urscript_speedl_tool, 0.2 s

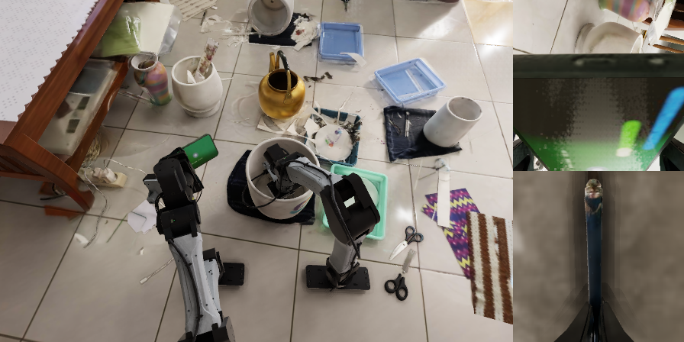R 77 932 407, -4 100 7, 86 0 51, 7. L -216 677 393, -16 47 87, -27 -87 41, 80. Camera 971, -1 88 47, 100 2 0

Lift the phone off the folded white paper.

speedl(in_tool([0.000, 0.000, 0.000, 0.00, 0.00, 0.00]), a=5) # right
rq_move(255) # right
speedl(in_tool([-0.001, 0.004, -0.002, -0.02, -0.01, -0.01]), a=5) # left
rq_move(153) # left
